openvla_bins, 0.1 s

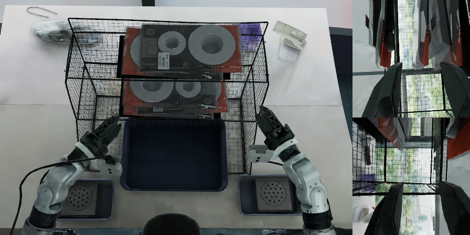R 210 -9 912, -46 -80 40, -2 -44 -90, 39. L -144 14 897, 64 -66 38, -7 45 89, 40. Camera 1147, 1 -39 -92

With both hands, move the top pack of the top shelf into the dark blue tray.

122 121 116 131 126 127 124 132 121 118 131 129 130 125
